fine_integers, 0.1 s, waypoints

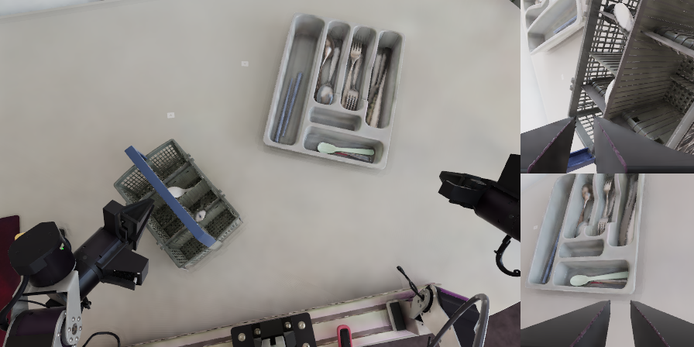R 226 -341 218, 64 11 -76, -27 -90 -35, 15. L 284 175 175, 66 -54 -53, -39 36 -85, 16. Camera 147 -1 762, 26 -5 -96, -19 -98 0
22619,-34129,21780,-26762,5529,-9471,1525,28354,17514,17474,-10035,22084,-12055,1556

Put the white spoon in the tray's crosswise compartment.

22622,-34124,21787,-26812,5442,-9392,1556,28821,17048,15993,-9669,22344,-11598,1708
